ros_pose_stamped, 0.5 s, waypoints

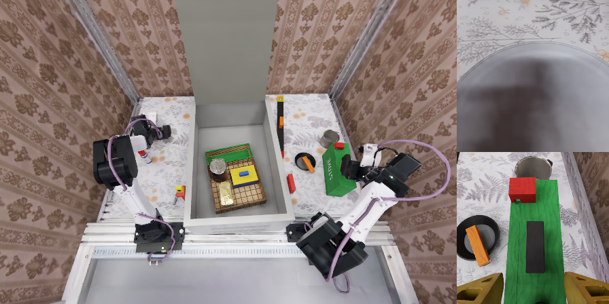R 214 -441 176, 70 -8 -71, -12 -99 -1, 44. L 493 394 44, 76 3 -64, 4 -100 0, 92. Camera -108 3 845, 50 3 -87, 0 -100 -3
right_pose: {position: {x: 0.2142, y: -0.4406, z: 0.1765}, orientation: {x: 0.922, y: -0.057, z: 0.382, w: 0.019}}
right_gripper: {position: 0.0439}
left_pose: {position: {x: 0.4932, y: 0.3936, z: 0.0439}, orientation: {x: -0.907, y: -0.021, z: -0.421, w: 0.009}}
left_gripper: {position: 0.0917}

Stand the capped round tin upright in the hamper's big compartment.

right_pose: {position: {x: 0.2141, y: -0.4407, z: 0.1767}, orientation: {x: 0.922, y: -0.057, z: 0.382, w: 0.019}}
right_gripper: {position: 0.0436}
left_pose: {position: {x: 0.4940, y: 0.3921, z: 0.0447}, orientation: {x: -0.906, y: -0.021, z: -0.423, w: 0.007}}
left_gripper: {position: 0.0930}
